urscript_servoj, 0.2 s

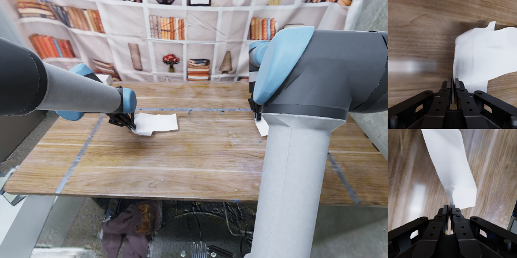R joints -189 -47 68 -83 -100 68, 635 -253 76, -49 -10 -87, -83 -25 50, 4. L joints -179 -62 106 -135 -112 -5, 589 302 54, 4 -37 -93, 9 -92 37, 3. Camera 46 12 627, 68 2 -73, 2 -100 -1
servoj([-3.2920, -0.8148, 1.1876, -1.4480, -1.7397, 1.1857]) # right
rq_move(242) # right
servoj([-3.1265, -1.0855, 1.8416, -2.3587, -1.9510, -0.0838]) # left
rq_move(245) # left

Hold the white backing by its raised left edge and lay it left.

rq_move(255) # right
servoj([-2.9746, -1.0384, 1.7568, -2.2573, -1.9529, 0.0803]) # left
rq_move(255) # left
